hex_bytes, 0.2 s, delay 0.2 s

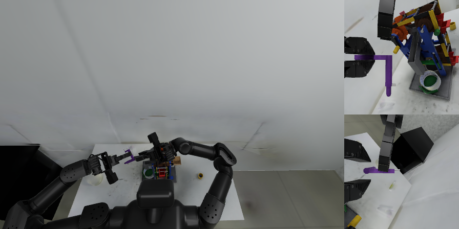R -201 896 433, -79 60 14, 47 44 76, 39. L -265 903 452, 47 61 64, -78 62 -2, 11. Camera 1232, 2 74 67, 100 -2 0

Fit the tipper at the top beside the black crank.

800800800800800800A1C7DD79C7F383E7EC870FFF
